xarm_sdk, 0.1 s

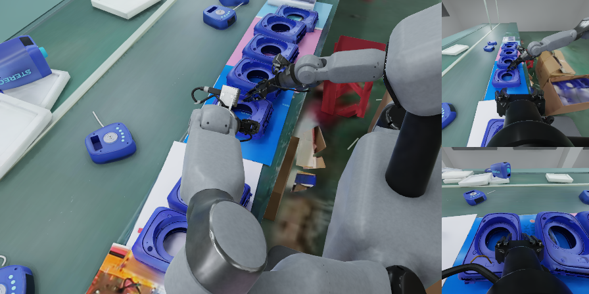R 476 -510 78, 73 1 -68, 1 -100 0, 34. L 389 -202 271, -1 -75 -66, -100 0 1, 79. Camera 193 468 985, 23 -60 -77, -93 -37 0
right.set_servo_cartesian([475.9, -510.4, 77.7, -179.7, -46.8, 0.1])
right.set_gripper_position(330)
left.set_servo_cartesian([388.5, -201.9, 271.2, 179.2, -49.0, -89.6])
left.set_gripper_position(765)

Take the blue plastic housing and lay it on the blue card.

right.set_servo_cartesian([475.6, -510.4, 72.3, -179.7, -47.0, 0.1])
right.set_gripper_position(0)
left.set_servo_cartesian([388.3, -202.1, 271.2, 179.3, -49.0, -89.6])
left.set_gripper_position(771)
